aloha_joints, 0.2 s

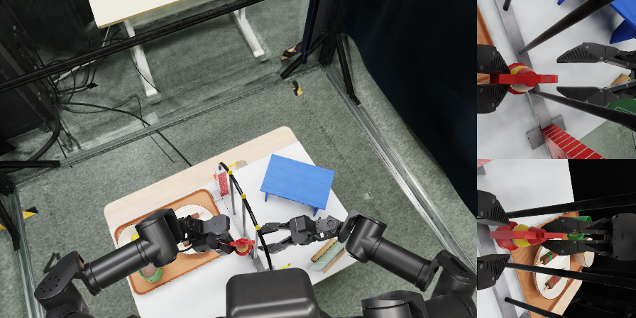R joints -14 -56 51 -104 -26 -1 42, 324 -42 97, 2 87 -50, 100 -2 0, 40. L joints -50 56 -74 -124 26 48 -40, 319 59 98, -2 -50 -86, -100 3 1, 12. Camera 17 39 1359, 44 -3 -90, -11 -99 -2
[-0.868, 0.983, -1.294, -2.163, 0.447, 0.830, -0.690, 0.11, -0.245, -0.985, 0.895, -1.823, -0.458, -0.018, 0.737, 0.37]

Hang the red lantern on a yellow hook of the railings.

[-0.876, 0.956, -1.294, -2.153, 0.447, 0.849, -0.688, 0.00, -0.250, -0.968, 0.900, -1.816, -0.451, -0.010, 0.733, 0.37]
